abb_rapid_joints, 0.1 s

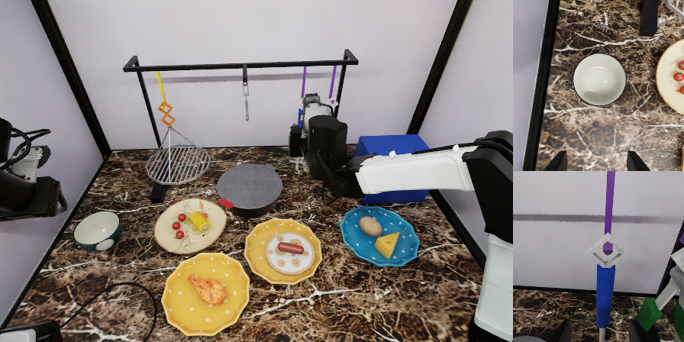R joints 43 107 71 30 39 2, 470 -117 257, 99 5 -9, 5 -100 1, 46. L joints 8 57 66 -68 2 2, 234 426 232, 50 4 -87, 9 -100 0, 46. Camera -173 13 659, 76 -1 -65, -2 -100 -2
T_ROB_R: MoveAbsJ [43.4,107.4,71.3,30.3,38.5,2.4], vmax, fine, tool0;
T_ROB_R: g_MoveTo 45.6;
T_ROB_L: MoveAbsJ [8.4,57.3,66.0,-67.8,1.5,2.1], vmax, fine, tool0;
T_ROB_L: g_MoveTo 45.9;

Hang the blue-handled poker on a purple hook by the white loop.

T_ROB_R: MoveAbsJ [43.7,97.5,61.0,30.3,37.1,3.4], vmax, fine, tool0;
T_ROB_R: g_MoveTo 46.4;
T_ROB_L: g_MoveTo 45.7;
